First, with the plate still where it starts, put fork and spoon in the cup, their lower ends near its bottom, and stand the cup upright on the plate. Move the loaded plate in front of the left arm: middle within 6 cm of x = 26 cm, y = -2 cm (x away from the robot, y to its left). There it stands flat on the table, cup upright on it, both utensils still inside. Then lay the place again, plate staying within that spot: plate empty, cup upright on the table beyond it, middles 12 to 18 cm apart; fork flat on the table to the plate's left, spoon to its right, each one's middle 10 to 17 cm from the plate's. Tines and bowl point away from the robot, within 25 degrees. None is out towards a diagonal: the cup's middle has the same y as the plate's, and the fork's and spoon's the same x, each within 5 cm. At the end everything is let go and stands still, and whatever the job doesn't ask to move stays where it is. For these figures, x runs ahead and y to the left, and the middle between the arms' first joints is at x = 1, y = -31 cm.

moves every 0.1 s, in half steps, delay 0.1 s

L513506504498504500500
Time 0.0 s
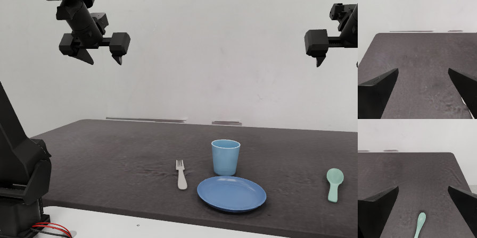C512 R600501407517562577598500479086 L448500438514562577598502481086

L547520512492516501500
L593540517485530505500
L639560517479544506500
L674580504475554509500
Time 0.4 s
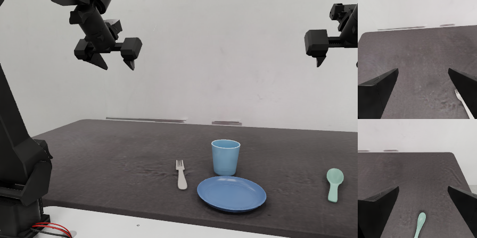C512 R600501407517562577598500479086 L461505440523568569594502467086

L696596482472560511500
L705606454470562514500
L698610429472562515500
L677608410476558515500
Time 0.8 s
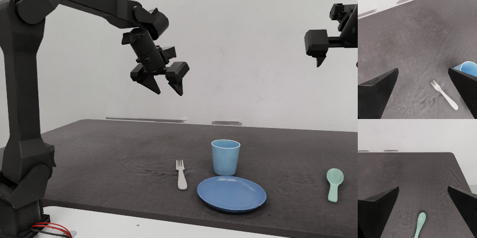C512 R600501407517562577598500479086 L500525435540582541573498432086

L645598406480550514500
L607578417484538511500
L561548446491524508500
L523520480496510503500
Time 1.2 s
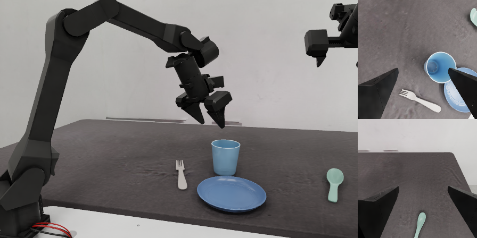C512 R600501407517562577598500479086 L526543418542589516548493413086

L504502497
hold
hold
hold
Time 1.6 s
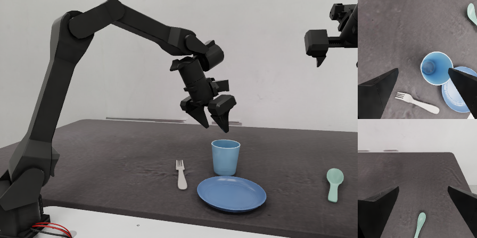C512 R600501407517562577598500479086 L527545416542590514546492412086

L502512502500498500473
L504524501500500500473
L502532502500500502486
L504532501500500502508
L502520500
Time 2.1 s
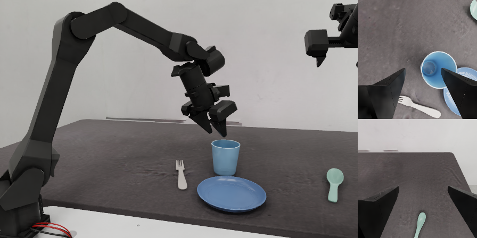C512 R600501407517562577598500479086 L528549416542590514546492412061

L502520502500500500473
L502522500500500500473
L502524502500498500487
L502522500500500500508
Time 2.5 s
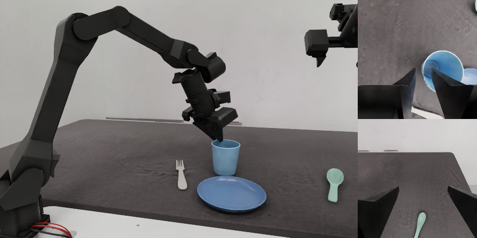C512 R600501407517562577598500479086 L529553417542590514546493412030

L504520501
L502518500
L500510500500498500466
L500504500500498500466
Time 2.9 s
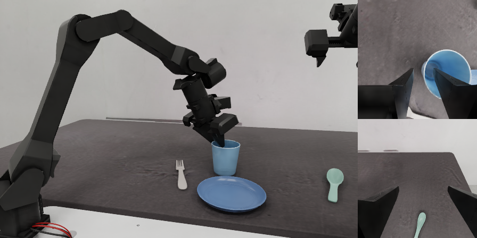C512 R600501407517562577598500479086 L529556417542590514546493412026

L498502500500500502481
hold
hold
hold
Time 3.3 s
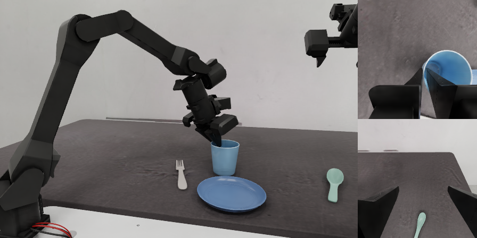C512 R600501407517562577598499479086 L529557416541590515547493412004

L502488500
L500476500
L500470500
L498470500
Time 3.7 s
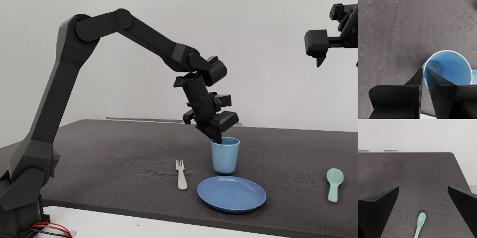C512 R600501407517562577598499479086 L529554417541590515547493412004

L500468500
L500480498
L500492500
hold
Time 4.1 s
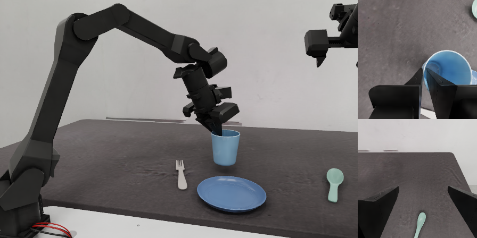C512 R600501407517562577598499479086 L529549416541590515547493412004

hold
L504500479500506500496
L509502427498518500496
L510506370498532500496
L503508343500538500496
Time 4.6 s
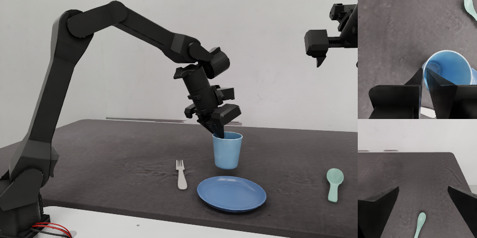C512 R600501407517562577598499479086 L530549407542590511540493409004

L493508355500536500496
L490506402500524500496
L492502459500512500496
L499500494
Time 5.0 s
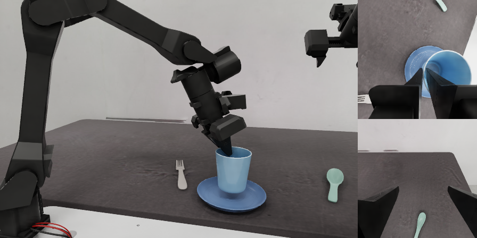C512 R600501407517562577598499479086 L530551383543590502520492402004

hold
hold
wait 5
L500512500
L498524500
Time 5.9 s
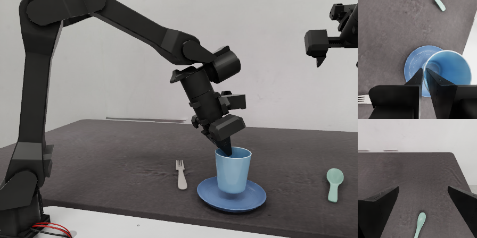C512 R600501407517562577598499479086 L529551383544590502519492402004

L498532500
L500528500
L500516500500498500526
L500504500500498500526
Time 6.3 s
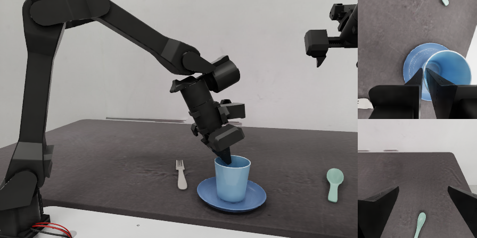C512 R600501407517562577598499479086 L529556383544590501519492402006

L500502500500500500521
hold
hold
hold
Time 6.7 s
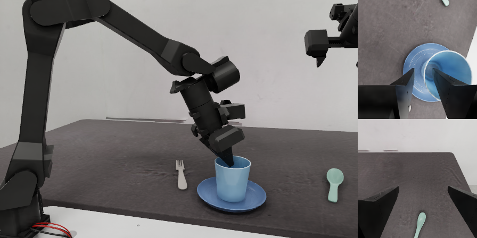C512 R600501407517562577598499479086 L529556383544590502519492402030

hold
L496490499500500500505
L496478499500500500505
L494468499500500500505
L494466499
L495474497
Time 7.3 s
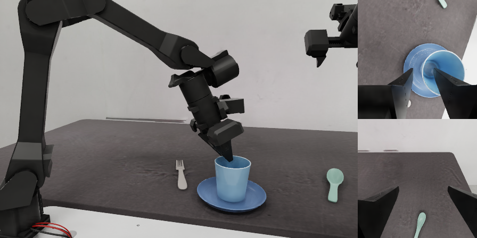C512 R600501407517562577598499479086 L528552383543590502519492402034

L496474499500500500507
L496472499500500500507
L494468499
L494468499
